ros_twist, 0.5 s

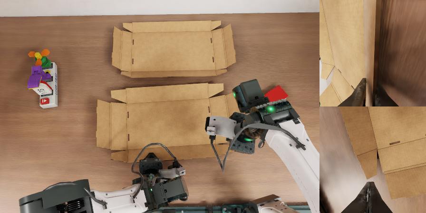R 211 -172 129, 2 13 -99, 98 -21 -1, 0. L 181 68 20, 74 5 -67, -67 -3 -74, 10. Camera 33 30 886, 35 1 -94, -1 -100 -1

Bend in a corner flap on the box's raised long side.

right_twist: {linear: {x: 0.000, y: 0.000, z: 0.000}, angular: {x: 0.00, y: 0.00, z: 0.00}}
right_gripper: {position: 0.000}
left_twist: {linear: {x: 0.002, y: -0.001, z: 0.022}, angular: {x: -0.01, y: -0.01, z: 0.01}}
left_gripper: {position: 0.000}
